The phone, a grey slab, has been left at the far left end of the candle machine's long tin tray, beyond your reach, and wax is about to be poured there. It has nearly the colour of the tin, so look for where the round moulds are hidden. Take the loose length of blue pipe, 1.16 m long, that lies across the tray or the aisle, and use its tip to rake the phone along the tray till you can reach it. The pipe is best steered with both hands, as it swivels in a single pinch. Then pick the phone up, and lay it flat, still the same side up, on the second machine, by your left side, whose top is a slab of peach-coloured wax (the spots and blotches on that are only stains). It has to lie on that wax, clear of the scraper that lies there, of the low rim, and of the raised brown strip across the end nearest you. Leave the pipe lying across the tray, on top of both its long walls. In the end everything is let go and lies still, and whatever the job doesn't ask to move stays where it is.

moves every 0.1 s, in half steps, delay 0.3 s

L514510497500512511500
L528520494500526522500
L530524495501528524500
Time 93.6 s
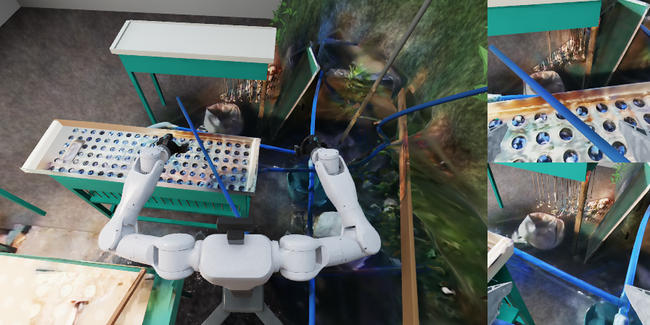C559 R569761435481560578597498525082e604743313 L419757437523556580596500473083e379741315

L526522495501528524500e492466510
L526524493500528526500e493466512
L522520494500528528500
L527520496500530526494
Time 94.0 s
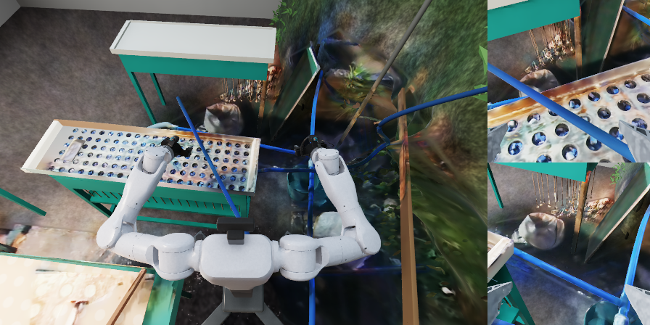C559 R569761435481560578597498525082e604743313 L426762435530560574587515453083e379738316

L527520498501528524494
L527522496499528523495
L527520496501530524500
L525520497502530522500
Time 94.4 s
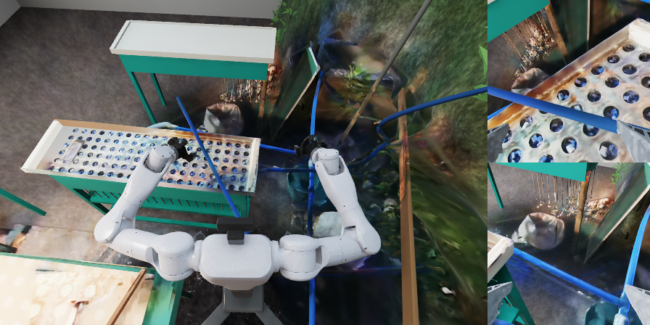C559 R569761435481560578597498525082e604743313 L430766434532565569573529438079e379734319

L525522497501528524500
L523520496501528524500
L526520495499530523500
L520520497501530524500
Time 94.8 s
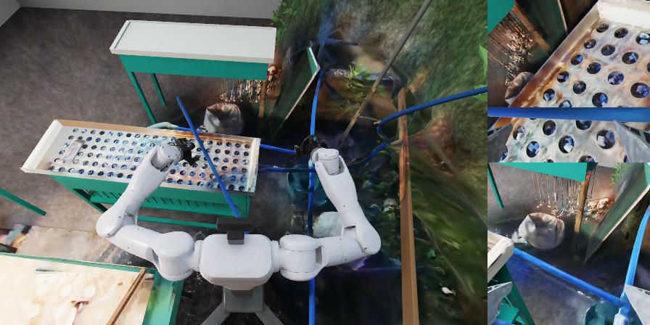C559 R569761435481560578597498525082e604743313 L435772433533572561549542424075e380732324

L522520500501530524500
L520520499501528524494
L520520497501528524494
L519520497499530523495
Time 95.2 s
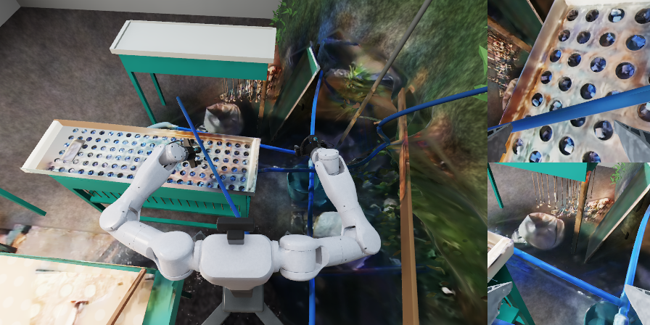C559 R569761435481560578597498525082e604743313 L439776432533577555525548416075e382731328

L518520498499530523500
L515520500501528524500
L516520498500530526500
L514520497500530526500
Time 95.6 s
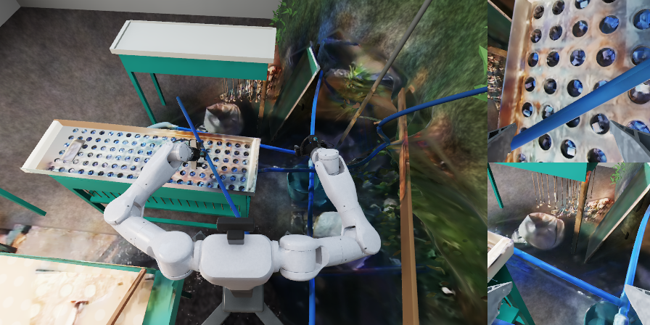C559 R569761435481560578597498525082e604743313 L443781431530583548498551414069e385730333

L513520499501530524500
L512520498501530524500
L511520500501528524500
L509520499501528524494
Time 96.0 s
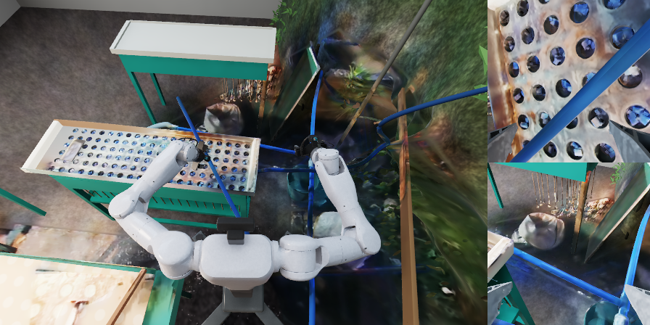C559 R569761435481560578597498525082e604743313 L446786430523588542466547419068e389729339

L509520499499530525494
L507520498499530525495
L506518500501528524500
L504512500500516515500
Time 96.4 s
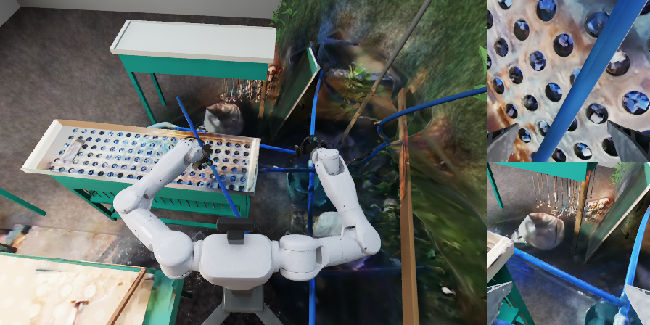C559 R569761435481560578597498525082e604743313 L447790430516591538444540427064e392728342

L504510500499514513500
L501512503500520515500
L502512501500520515500
L500512500500518515500
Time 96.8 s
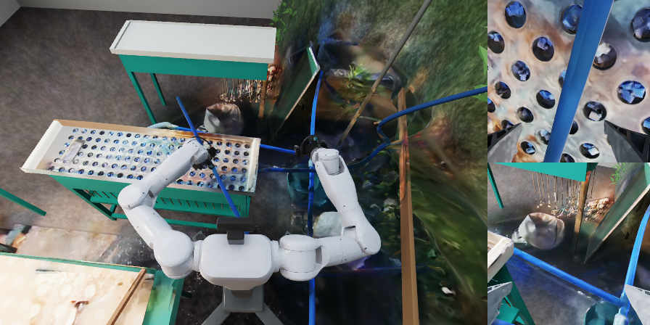C559 R569761435481560578597498525082e604743313 L448793429508593536427530439061e395727346

L500512500502520518500
L502512501502520518500
L503506499501510509500
hold
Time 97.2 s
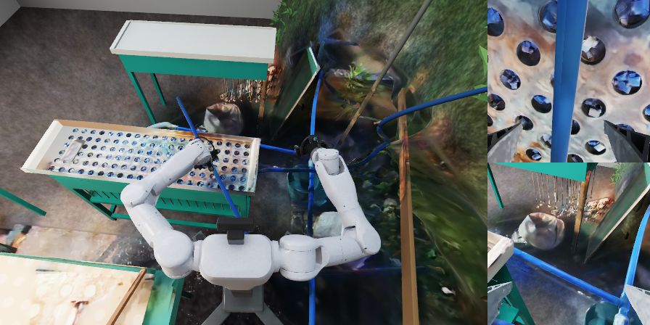C559 R569761435481560578597498525082e604743313 L448796430503593536417522449061e397727347

hold
hold
L503516508499500502491
L507532516499500502491
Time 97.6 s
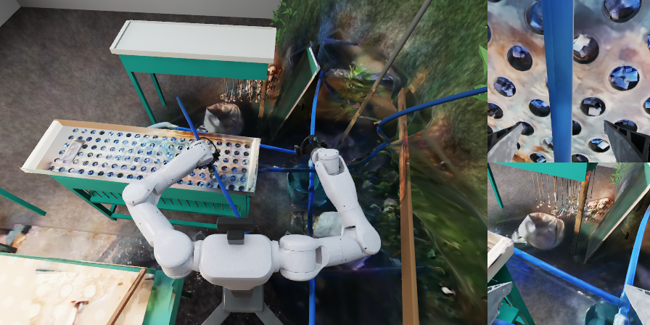C559 R569761435481560578597498525082e604743313 L448797429501593536413518455061e398727349

L507528509500502500495
L502526505500502500489
L502528507500500500490
L502530505497500501495
L502524505
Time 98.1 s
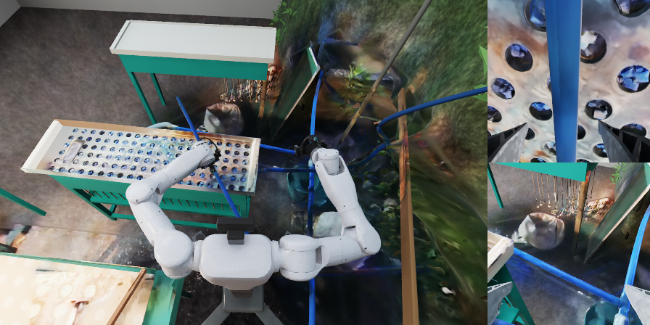C559 R569761435481560578597498525082e604743313 L449801432500593537412518455047e400729350

L501514503
L502514501500500500492
L501516503500500500492
L501518503
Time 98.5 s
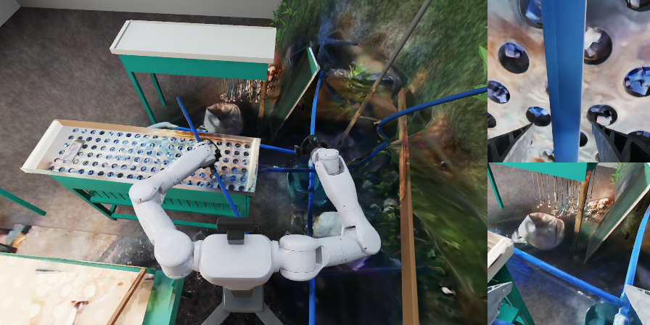C559 R569761435481560578597498525082e604743313 L449805433500593536412517455042e402730351

L500518504
L501516503
L500510500498500499465
L503506499498500499465
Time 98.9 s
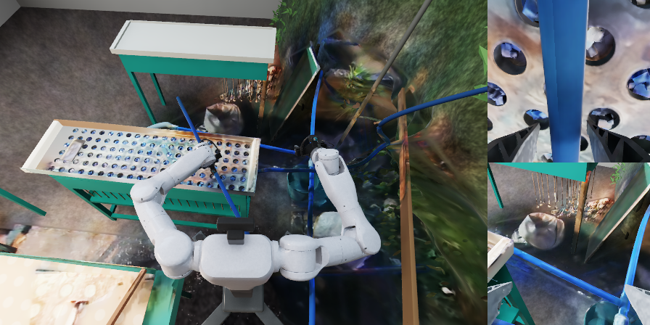C559 R569761435481560578597498525082e604743313 L449807434500593537412517455035e403731351

L503504499500500500479
L503504497500500500479
L503504497500502500479
L501504496
